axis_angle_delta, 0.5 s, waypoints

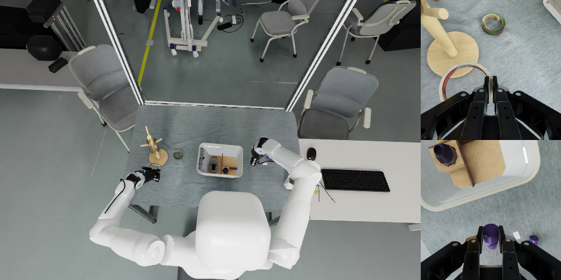R 471 -238 155, 3 3 -100, 92 -39 1, 26. L 428 320 80, 53 -37 -76, -55 -84 2, 8. Camera -19 35 1291, 48 -2 -88, 0 -100 2

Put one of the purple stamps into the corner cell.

right position: -1.0 9.8 2.1; rotation: 0.68 0.20 0.70 12.6; gripper: 1.0
left position: 1.2 -8.3 5.8; rotation: -0.80 0.08 -0.59 4.9; gripper: 0.0
